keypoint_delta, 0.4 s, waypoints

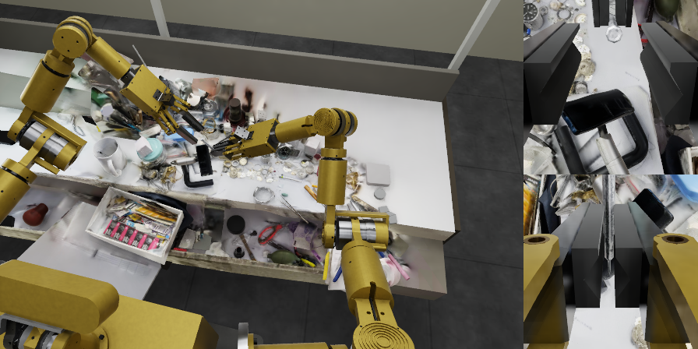R -129 899 604, -73 64 23, 29 -1 96, 5. L -187 845 624, 61 77 -19, -30 0 -95, 33. Camera 1099, 0 87 50, 100 0 0

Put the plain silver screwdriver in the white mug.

R500500500501500505499500495 L516523490500499498502498506
